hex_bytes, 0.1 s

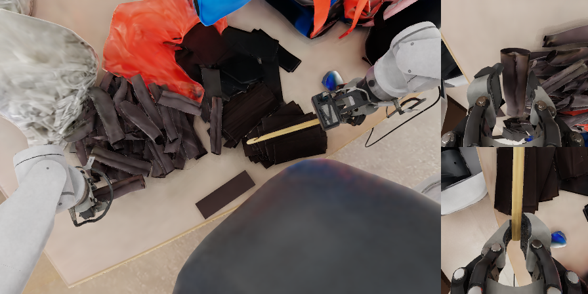R 245 827 274, -40 91 -13, -32 -1 95, 11. L -282 869 99, 0 100 0, -35 0 94, 28. Camera 989, 0 97 24, 100 0 0

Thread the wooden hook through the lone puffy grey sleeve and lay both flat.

89280C8577FB7F8802FFF8488167F58117F783AFFF
